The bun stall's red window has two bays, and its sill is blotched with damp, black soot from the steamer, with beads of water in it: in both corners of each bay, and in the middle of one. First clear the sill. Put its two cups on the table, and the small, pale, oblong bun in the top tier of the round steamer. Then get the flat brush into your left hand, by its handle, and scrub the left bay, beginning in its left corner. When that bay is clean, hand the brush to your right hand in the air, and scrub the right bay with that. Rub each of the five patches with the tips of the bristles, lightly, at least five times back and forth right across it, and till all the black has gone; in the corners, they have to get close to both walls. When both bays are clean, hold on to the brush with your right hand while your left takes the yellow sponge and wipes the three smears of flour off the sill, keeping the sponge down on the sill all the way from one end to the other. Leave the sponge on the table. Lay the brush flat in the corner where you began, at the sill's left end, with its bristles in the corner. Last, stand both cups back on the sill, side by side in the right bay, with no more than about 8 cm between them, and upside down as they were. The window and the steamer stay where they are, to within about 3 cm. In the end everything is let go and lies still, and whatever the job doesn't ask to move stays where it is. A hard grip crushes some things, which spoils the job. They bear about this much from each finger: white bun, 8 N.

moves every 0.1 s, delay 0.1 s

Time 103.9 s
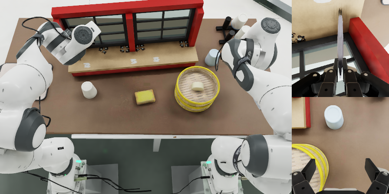C564 R605734412498596527600500507088e591648279 L416734442469579554595530510010e403648299

L545514519
L547514518498500501490
L544514516
L520515509
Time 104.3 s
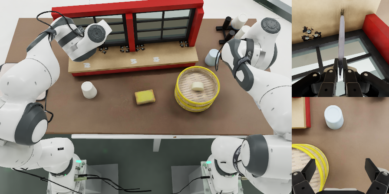C564 R605734412498596527600500507088e591648279 L427735444469578554595531510011e403648305

L493514502497500499490
L474514498497499499490
L461514494497500499490
L453512489496500500490
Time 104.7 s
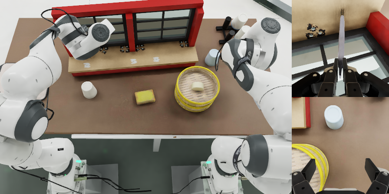C564 R605734412498596527600500507088e591648279 L428735446469578554595530511010e403649307

L448511484496500500490
L444512482496500500490
L445511482496501500490
L450513482496501500490
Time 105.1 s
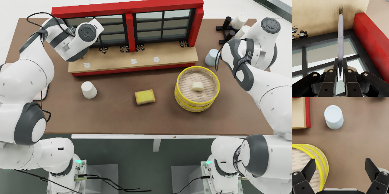C564 R605734412498596527600500507088e591648279 L415734445469578554595530511010e402648303

L480514491496501500490
L508513499496501500490
L523514504495500501490
L537514507495500501490
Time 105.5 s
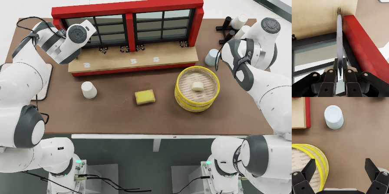C564 R605734412498596527600500507088e591648279 L409734443469578554595530511010e401648300

L547513512496500500490
L549512515497500500490
L551511517
L551512518
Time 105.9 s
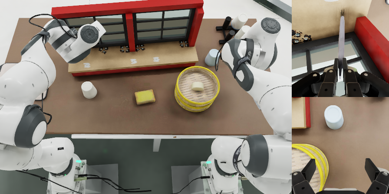C564 R605734412498596527600500507088e591648279 L420735443468579553594531510010e403648303

L550512517
L522512511
L494511504
L474511499
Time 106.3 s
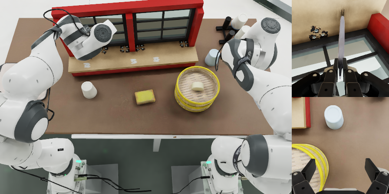C564 R605734412498596527600500507088e591648279 L431735444468578553594531510011e403649307

L462512493
L453512486
L449512479496501500490
L445512476496501500490
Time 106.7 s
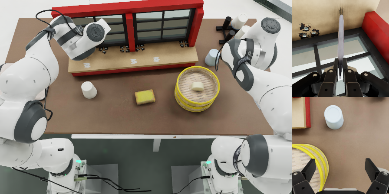C564 R605734412498596527600500507088e591648279 L423735445469578554595530511010e402648305

L446511476496501500490
L451512477497501500490
L480511488497501500490
L504509499496501500490e499500506
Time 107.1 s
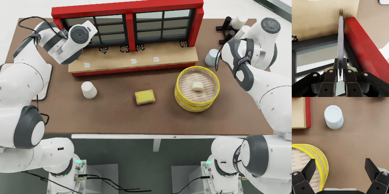C564 R605734412498596527600500507088e591648279 L410735443469578554595530512010e401648300

L518510508496501500490
L518509508496501500490
L530509511496501500490
L539510515497500499490
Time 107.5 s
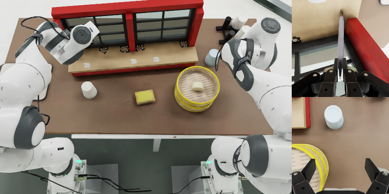C564 R605734412498596527600500507088e591648279 L412735442468578554594531510010e402648300

L544510517
L549510518
L551512518
L550512517
